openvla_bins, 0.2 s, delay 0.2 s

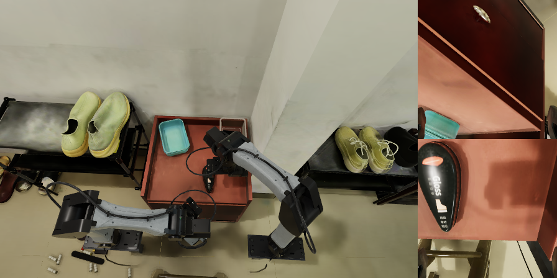R 65 132 892, 0 47 88, 100 -2 1, 98. L -99 276 873, -3 4 100, -74 67 -5, 98. Camera 1345, 2 -50 -86

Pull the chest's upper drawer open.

120 125 135 127 127 128 255 135 139 157 126 130 171 255
